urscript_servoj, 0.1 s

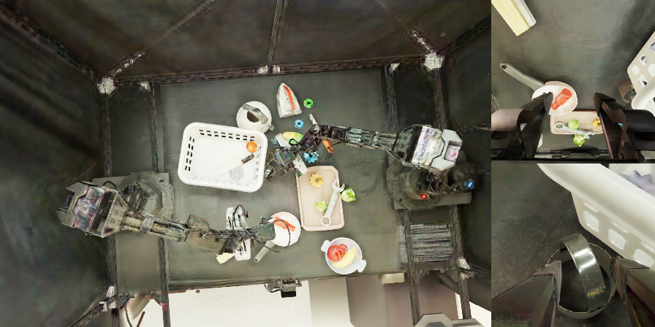R joints -26 24 21 -95 -45 56, 73 34 65, -43 70 -57, 85 53 1, 29. L joints -24 -6 31 16 48 -39, -101 123 129, 8 -35 -93, 99 11 4, 52. Camera -2 121 1172, 9 -1 -100, -8 -100 0
servoj([-0.4591, 0.4237, 0.3667, -1.6621, -0.7816, 0.9759]) # right
rq_move(112) # right
servoj([-0.4122, -0.1045, 0.5483, 0.2849, 0.8362, -0.6781]) # left
rq_move(0) # left

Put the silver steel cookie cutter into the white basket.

rq_move(133) # right
